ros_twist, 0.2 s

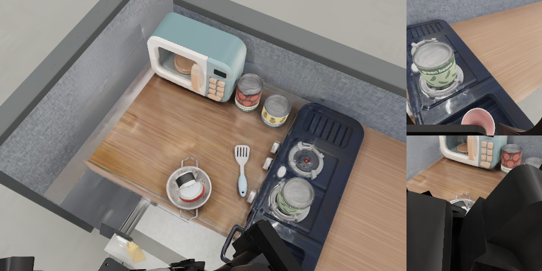R 190 -191 57, 74 -44 -51, -50 -86 2, 63. Camera 64 -106 757, 37 20 -91, 48 -88 0

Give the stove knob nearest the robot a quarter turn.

twist: {linear: {x: -0.003, y: 0.002, z: 0.004}, angular: {x: 0.00, y: 0.00, z: 0.00}}
gripper: {position: 0.063}
